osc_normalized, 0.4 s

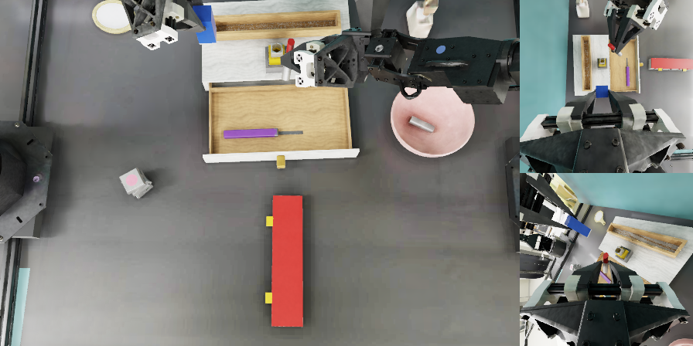R 176 -24 138, 31 78 -54, 51 -62 -60, 11. L 211 111 188, 3 -50 -87, -100 -6 0, 25. Camera -164 -9 804, 23 4 -97, 3 -100 -4

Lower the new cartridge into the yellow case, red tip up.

[0.070, 0.051, 0.082, -0.005, -0.411, 0.184, 1.00, 0.000, 0.000, 0.000, 0.000, 0.000, 0.000, 0.55]
